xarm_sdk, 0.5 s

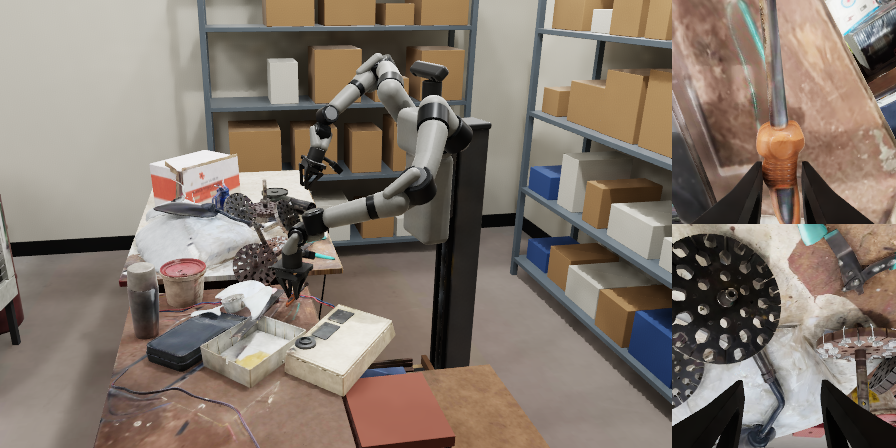R 299 -298 205, 38 0 -93, 0 100 0, 43. L 487 170 31, 0 1 -100, -72 69 1, 21. Camera 924 1694 820, -33 -88 -34, -94 35 0
right.set_servo_cartesian([299.0, -297.7, 205.5, 179.9, 22.1, -179.9])
right.set_gripper_position(408)
left.set_servo_cartesian([486.8, 169.7, 31.1, 179.6, 0.4, -134.0])
left.set_gripper_position(198)

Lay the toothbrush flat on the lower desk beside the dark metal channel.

right.set_servo_cartesian([299.2, -297.5, 205.6, 179.9, 22.1, -179.9])
right.set_gripper_position(420)
left.set_servo_cartesian([494.7, 182.9, -7.4, 180.0, 0.1, -132.3])
left.set_gripper_position(0)
